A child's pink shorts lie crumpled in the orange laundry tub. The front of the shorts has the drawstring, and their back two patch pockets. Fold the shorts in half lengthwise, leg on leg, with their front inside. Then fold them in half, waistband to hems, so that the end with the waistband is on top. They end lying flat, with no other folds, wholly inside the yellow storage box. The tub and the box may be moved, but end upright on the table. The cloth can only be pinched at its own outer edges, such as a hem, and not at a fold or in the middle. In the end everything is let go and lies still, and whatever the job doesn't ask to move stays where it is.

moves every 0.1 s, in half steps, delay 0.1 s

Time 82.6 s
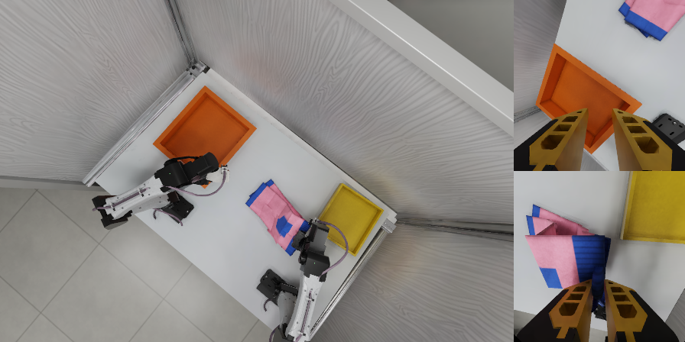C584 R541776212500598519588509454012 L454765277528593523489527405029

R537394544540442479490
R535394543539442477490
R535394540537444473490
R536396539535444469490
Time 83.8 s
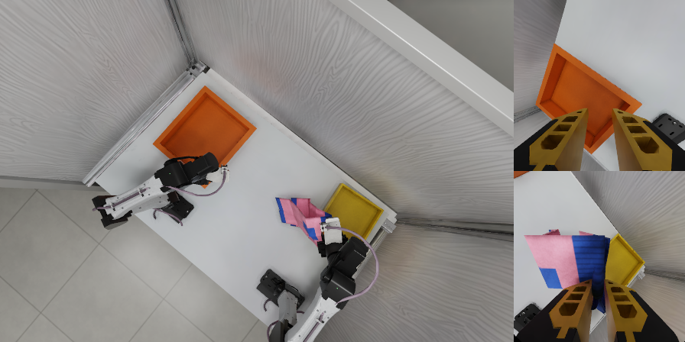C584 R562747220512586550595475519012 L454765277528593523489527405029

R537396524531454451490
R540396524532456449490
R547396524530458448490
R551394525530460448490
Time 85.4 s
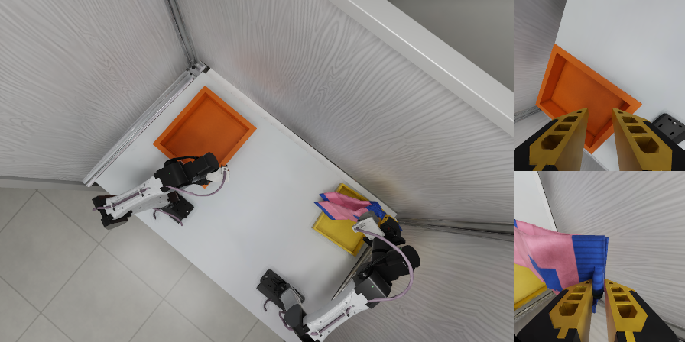C584 R601728235536558573552423536012 L454765277528593523489527405029

R531430518516494477490
R524430515515494479490
R521430512515494479490
R519430511514494481490
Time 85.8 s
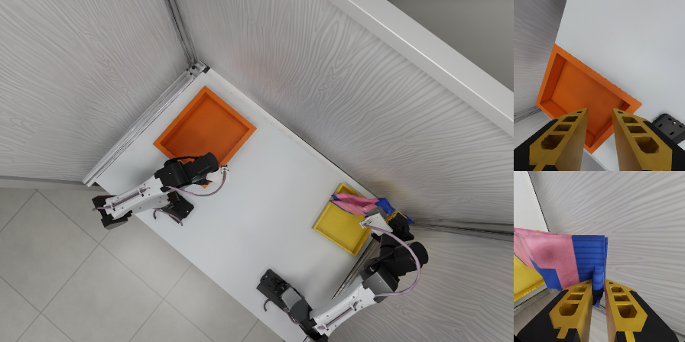C584 R607727238538555574548420535012 L454765277528593523489527405029

R517434510516496482490
R517434507515496483490
R515434506515496483490
R515434506515496483490
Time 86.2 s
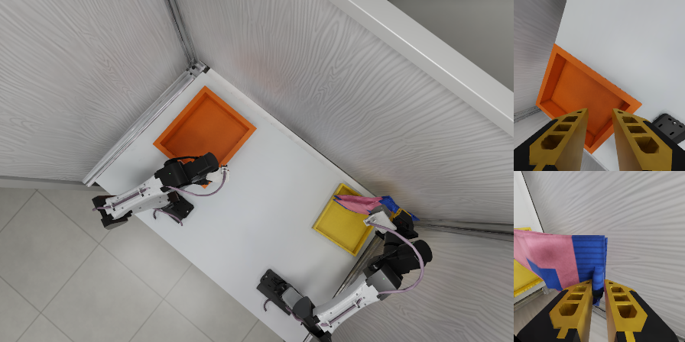C584 R610727239540554574547418534012 L454765277528593523489527405029

R511434505515496483490
R506432505515496483490
R503432502515496483490
R502432501515496483490
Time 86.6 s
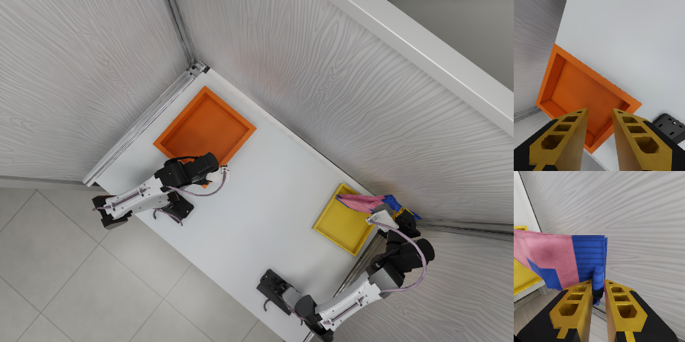C584 R612727240540554574546418534012 L454765277528593523489527405029

R500434500513496485490
R500434500513496485490
R500434500513496485490
R498444499511496488490
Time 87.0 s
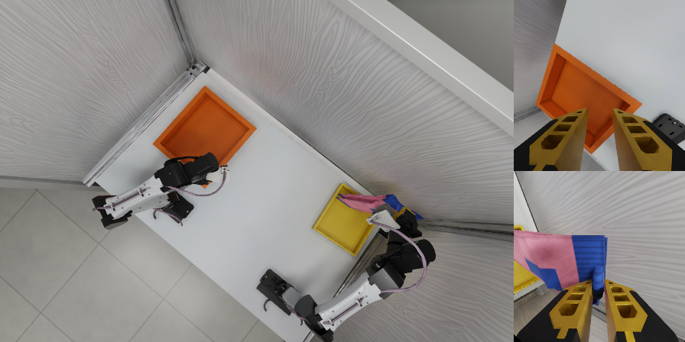C584 R613724240542551575544416532012 L454765277528593523489527405029

R494464498507496493490
R493480500504496495490
R494490501
R496490499
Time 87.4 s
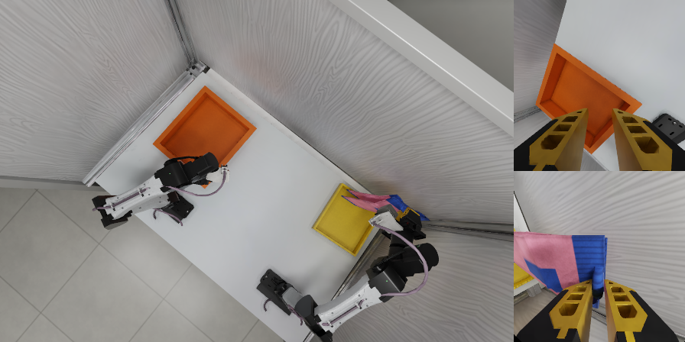C584 R613720240542547577541414530012 L454765277528593523489527405029

R497490498
R497492498
R497492498
R497494498
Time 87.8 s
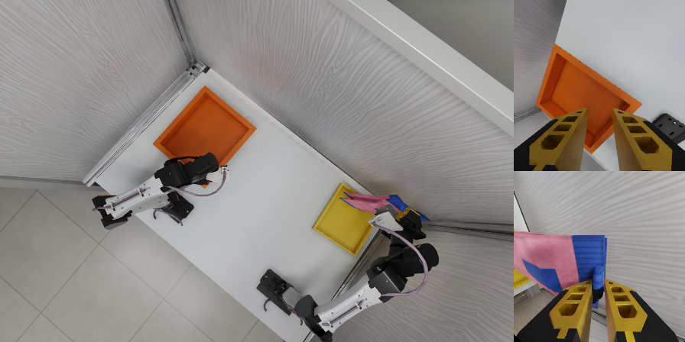C584 R613720241542547578540414530012 L454765277528593523489527405029

R497494498
R497494498
R497494498
R497494498
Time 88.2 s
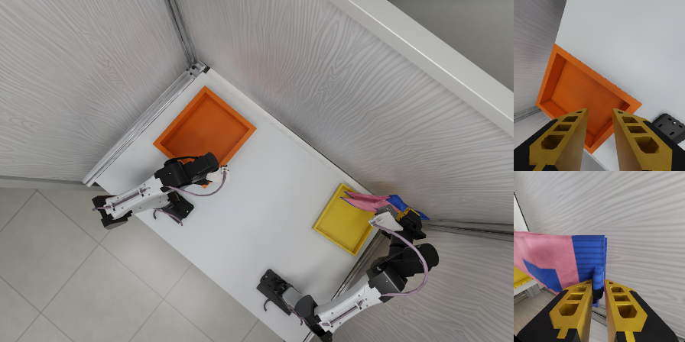C584 R613720241542547578540413530012 L454765277528593523489527405029

R498496499
R498496499
hold
hold
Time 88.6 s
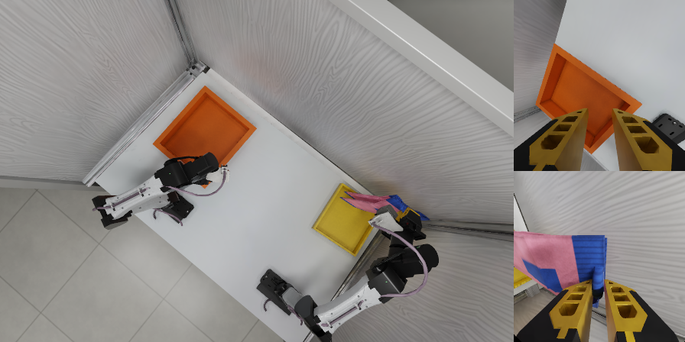C584 R613719240542546578540413530012 L454765277528593523489527405029

hold
hold
hold
hold
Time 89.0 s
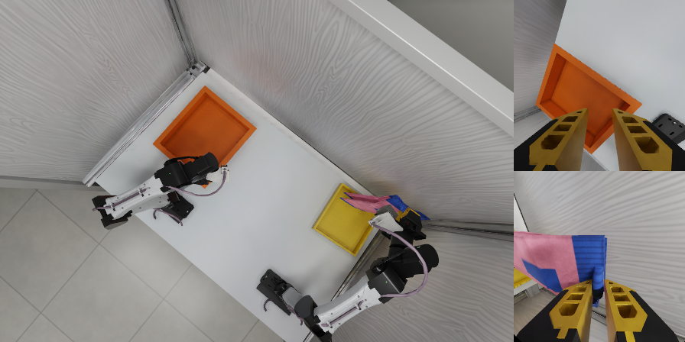C584 R613719240542546578539413530012 L454765277528593523489527405029

hold
hold
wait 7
R500516500
R500528500
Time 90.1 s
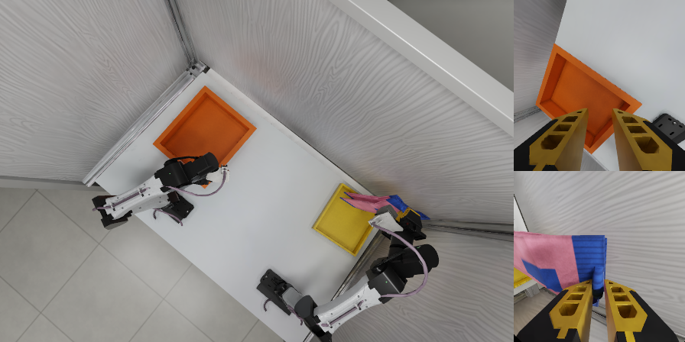C584 R613718240542546578539413530012 L454765277528593523489527405029

R497560500501500498490
R496592502497502500490
R485612497492502501490
R480616490488502499490
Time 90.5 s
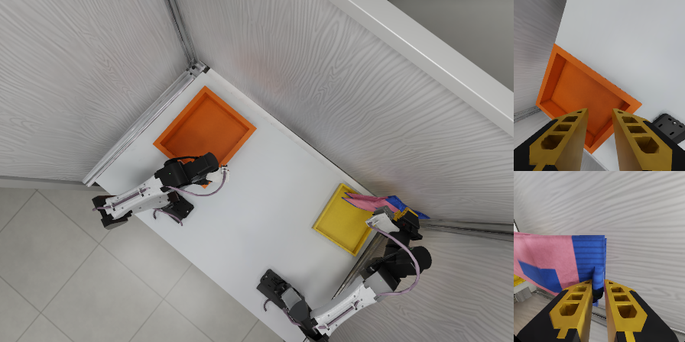C584 R613722240545540580534410526012 L454765278528593523489527405029

R458592472488500496490
R446570456486500495490
R439558448486500492490
R441560452487500491490
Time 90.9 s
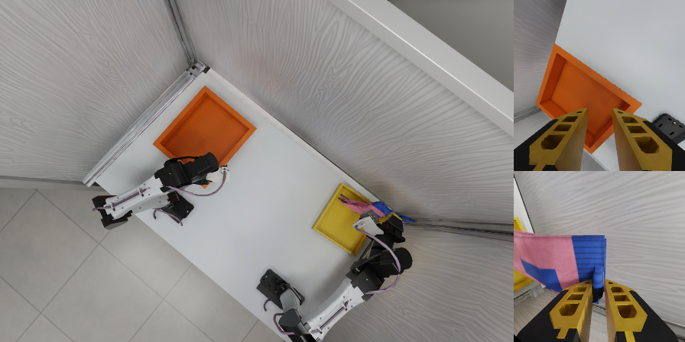C584 R606733235547541578532410529012 L454765278528593523489527405029

R446578456485500494490
R452594458481500499490
R458602459482500501490
R462602460483498503490
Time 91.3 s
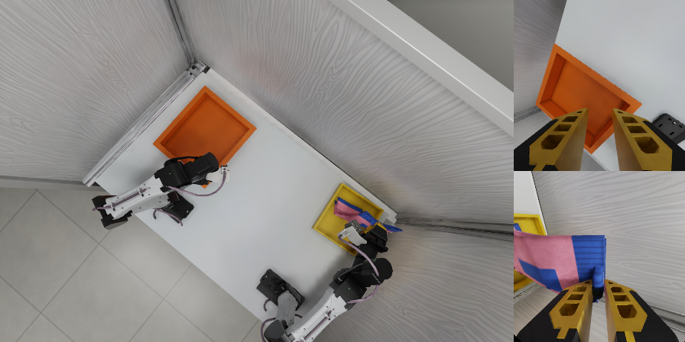C584 R597739227549542576526409532012 L454765278528593523489527405029

R462600457484498505490
R461598455483498507490
R460596453484500508490
R463598449484500508490
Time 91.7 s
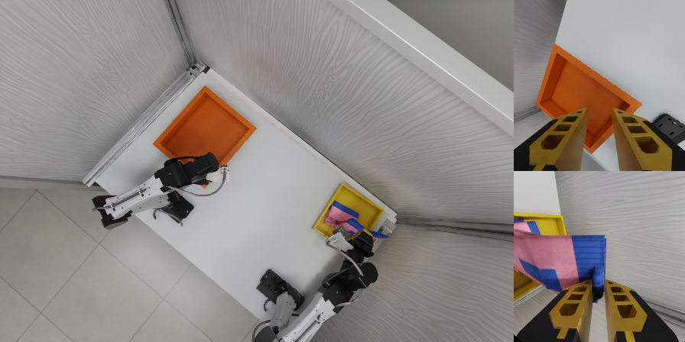C584 R589750220548546575526411538012 L454765278528593523489527405029

R475610462482500511490
R486620478479500515490
R496630499476500520490
R503634510472500522490
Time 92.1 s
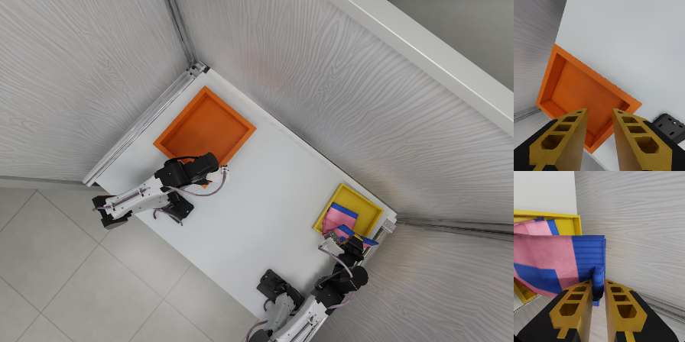C584 R586760215547550572528414542012 L454765278528593523489527405029

R516628526468502524490
R521618540466500523490
R521586532474500516490
R529562538478502514490
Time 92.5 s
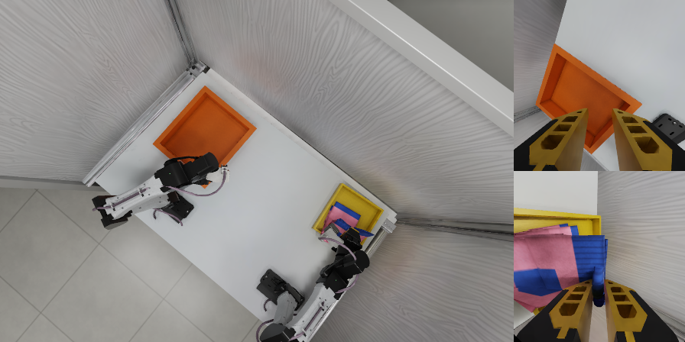C584 R588776220541565564537424553012 L454765278528593523489527405029

R533556546475502514490
R525554540477500515490
R525562540474502518490
R530562547471502519490
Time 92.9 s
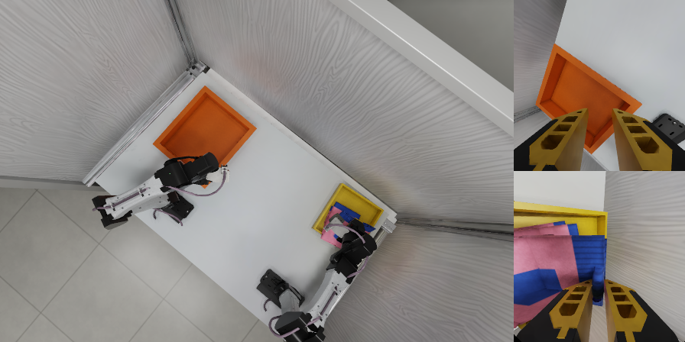C584 R593782227537574557541432561012 L454765278528593523489527405029

R527554544477502515490
R525566540473502517490
R525574540468502521490
R523568536474502518490
